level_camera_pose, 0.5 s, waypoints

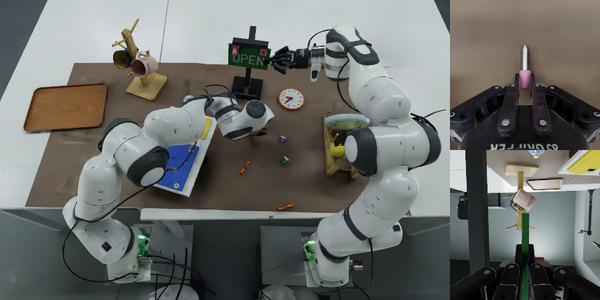R 162 846 815, -95 25 17, -17 0 -98, 8. L 113 1128 640, 3 97 26, 99 1 -16, 19. Camera 1145, 0 90 44, 100 0 0
R540711454405525517483500402008 L528782410503597526599501484019

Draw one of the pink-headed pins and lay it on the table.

R541711454405525517483500402000 L530783409505596527599500483000
